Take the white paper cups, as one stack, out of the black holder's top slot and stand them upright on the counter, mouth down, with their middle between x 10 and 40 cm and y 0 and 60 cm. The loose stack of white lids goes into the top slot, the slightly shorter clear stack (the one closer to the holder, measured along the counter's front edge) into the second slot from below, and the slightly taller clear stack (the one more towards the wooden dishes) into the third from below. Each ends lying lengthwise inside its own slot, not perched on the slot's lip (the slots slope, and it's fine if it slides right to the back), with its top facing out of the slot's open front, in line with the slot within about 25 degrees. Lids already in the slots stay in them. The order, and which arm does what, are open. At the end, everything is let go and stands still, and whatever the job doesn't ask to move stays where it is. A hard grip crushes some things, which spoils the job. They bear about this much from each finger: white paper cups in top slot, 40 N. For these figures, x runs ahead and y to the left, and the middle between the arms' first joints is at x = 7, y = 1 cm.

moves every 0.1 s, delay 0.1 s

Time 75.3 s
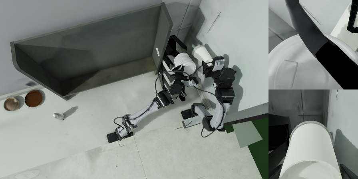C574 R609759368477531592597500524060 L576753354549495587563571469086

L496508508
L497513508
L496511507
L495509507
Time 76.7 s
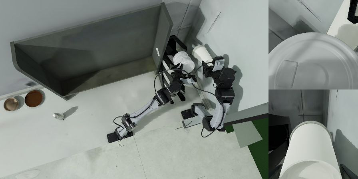C574 R609759368477531592597500524060 L576758359549496587561573469086

L494491496
L495492496
L495493497
L496494497
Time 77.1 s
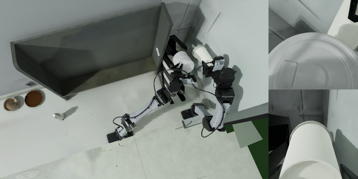C574 R609759368477531592597500524060 L575758359549496587561573469086

L496494497
L496494497
L496494497
L496494497
L496495498
L497496498
L499498499
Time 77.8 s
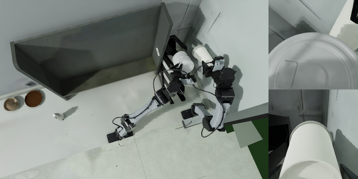C574 R609759368477531592597500524060 L574756358549495587562573470086

hold
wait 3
L500504503
L500506504
L500507505
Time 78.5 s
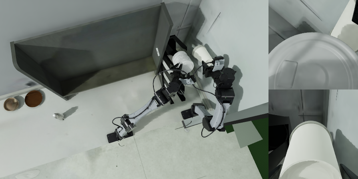C574 R609759368477531592597500524060 L574756358549494587562572470086

L499507505
L498506505
L498506505
L498504505
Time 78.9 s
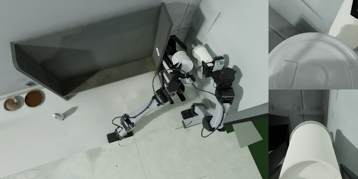C574 R609759368477531592597500524060 L574759360549495587562573470086

L498504505
L498504504
L498505505
L498505505
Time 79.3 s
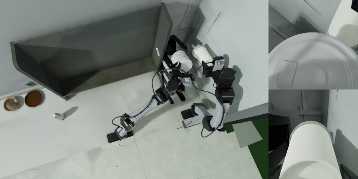C574 R609759368477531592597500524060 L574761362549495587561573470086

L498503504
L498504505
L498504505
L498504505
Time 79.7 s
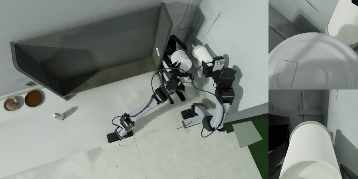C574 R609759368477531592597500524060 L573762363549495587561573470086

L498506505
L498505505
L498505505
L498504505
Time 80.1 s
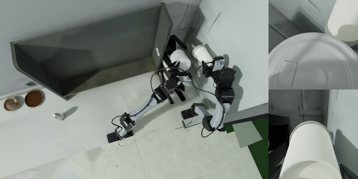C574 R609759368477531592597500524060 L573764365549495587561573470086

L498505506
L498505505
L499506506
L499506506
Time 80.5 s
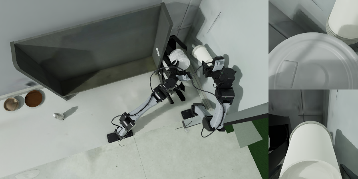C574 R609759368477531592597500524060 L572765367549494587561573470086

L499505506
L499507507
L500508508
L500509508
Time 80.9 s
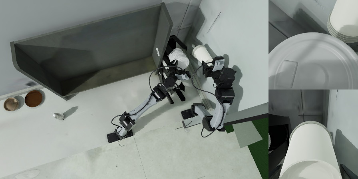C574 R609759368477531592597500524060 L571766368549494587562573470086

L501510508
L502512509
L502512509
L503514510
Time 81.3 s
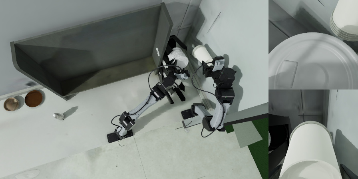C574 R609759368477531592597500524060 L570766370549493587562573471086

L503516511
L504516510
L504518511
L505519512497500501500
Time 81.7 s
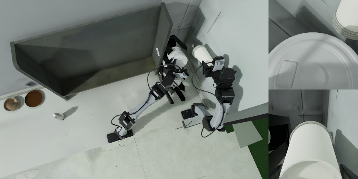C574 R609759368477531592597500524060 L569766372549492587563573471086

L505520512497500501500
L506521513497501501500
L506523514497501501500
L507525514496501502500
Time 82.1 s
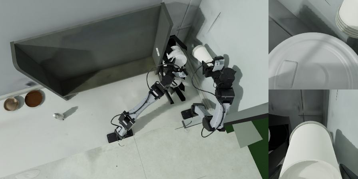C574 R609759368477531592597500524060 L568766373549491587563572472086

L508524512496500502500
L510524511496500502500
L510524510496500502500
L510523510496500502500
L510523510496500502500
L510523510496500502500
L510522509496500501500
L510522510496500501500
L510522510496500501500
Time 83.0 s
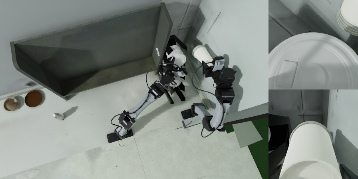C574 R609759368477531592597500524060 L567767374549491587563572472086

L510522509496500502500
L509522509496500502500
L509521509496500501500
L509521509496500501500
L509521509496500501500
L509521509496500501500
L509521509496500502500
L508519508497500501500
L505511505
L502505502
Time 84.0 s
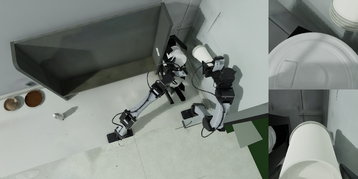C574 R609759368477531592597500524060 L569771376549494587562572470086

L502504502
L502504502
L502504502
L502504502
L502504502
L502504502
L502504502499500501514
L501503501499500501513
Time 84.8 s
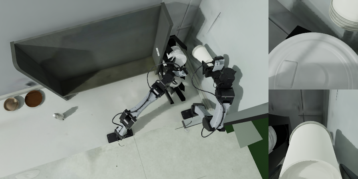C574 R609759368477531592597500524060 L569772376549494587562572470088

L500501501500500500508
hold
L501501500
L501503500
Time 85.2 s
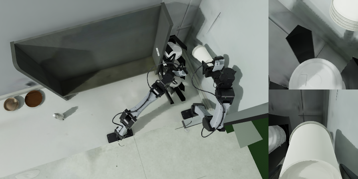C574 R609759368477531592597500524060 L569772376549493587563572470098

L501502500
L501502500
L502502496497501500500
L504501492496501500500
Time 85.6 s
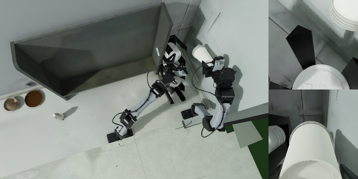C574 R609759368477531592597500524060 L569772376549494587563572470098

L504499488495501499500
L503497485494500499500
L499495475495501499500
L497492463497502499500
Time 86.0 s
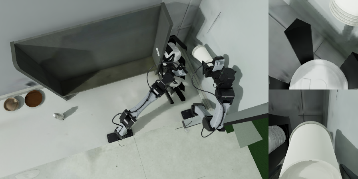C574 R609759368477531592597500524060 L568773376547498588564570468098

R499485495505499501500 L489491456498502499500
R497471489510499501500 L479490456498500499500
R496470489511499501500 L476488470
R494464485513498502500 L468488485498496497500
